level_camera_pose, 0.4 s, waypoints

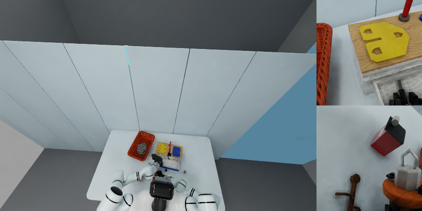R 10 1284 316, -55 74 39, -10 -52 85, 30. L 41 1254 431, 27 80 54, 89 0 -45, 22. Camera 1340, 1 73 68, 100 -2 0
R502821329445574539490448585030 L510813358527580554589500455022

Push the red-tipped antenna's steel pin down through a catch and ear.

R502821329445574539490448585001 L511814358528580553589500454000
